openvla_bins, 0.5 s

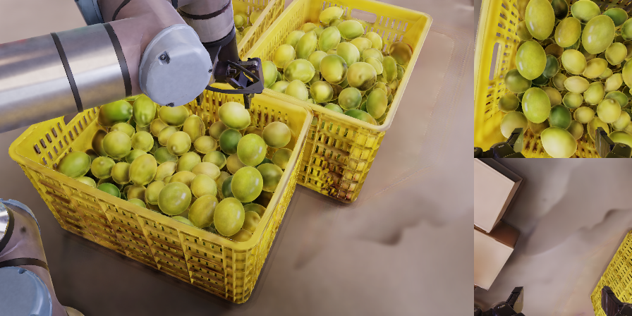R 569 -10 550, 10 22 97, -97 -20 15, 88. L -24 -102 738, 10 53 84, -98 -10 18, 82. Camera 828, 1 -64 -76

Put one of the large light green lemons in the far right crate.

128 128 128 128 128 128 255 135 146 149 125 128 128 241
